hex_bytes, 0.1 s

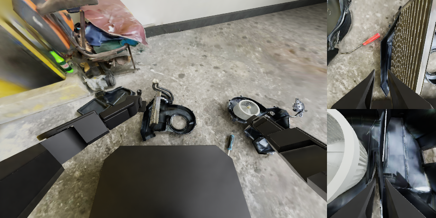R 658 668 261, 48 83 28, 55 -4 -83, 21. L -158 592 338, 0 97 24, 100 1 -4, 29. Base. Camera 751, 0 87 50, 100 0 0

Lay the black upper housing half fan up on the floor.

8187F47997887F8838C5D800800800800800800B4E800800800
